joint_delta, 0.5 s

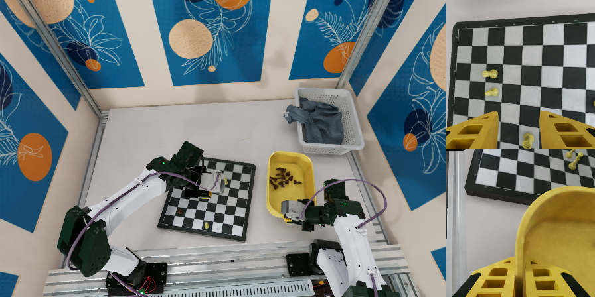R joints -10 45 28 -62 -47 -93, 142 -209 103, 26 70 -67, 96 -15 21, 5. L joints -39 85 66 -45 17 61, 243 46 148, 13 -50 -86, -95 17 -24, 29. Camera -138 4 954, 55 -1 -83, -5 -100 -2

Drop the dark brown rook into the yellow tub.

R500500500500500500495 L589410376452494625501
